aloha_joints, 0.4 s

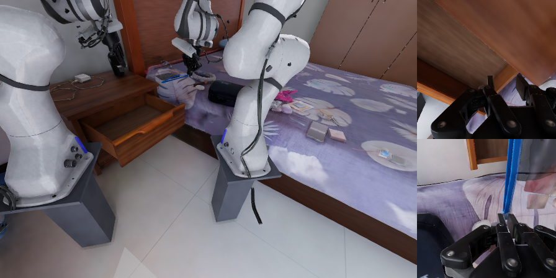R joints 10 9 4 -141 5 162 61, 522 -175 474, 20 9 -98, 78 59 21, 12. L joints 12 1 -27 -144 -16 154 93, 486 166 504, 13 -18 -98, 99 -7 14, 42. Camera -445 -26 814, 73 -24 -64, -22 -97 11
[0.212, 0.026, -0.464, -2.508, -0.285, 2.682, 1.628, 0.47, 0.175, 0.156, 0.068, -2.459, 0.079, 2.833, 1.069, 0.14]

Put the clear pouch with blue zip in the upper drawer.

[0.285, 0.165, -0.434, -2.340, -0.343, 2.556, 1.881, 0.47, 0.269, 0.258, 0.070, -2.344, 0.000, 2.814, 1.202, 0.00]
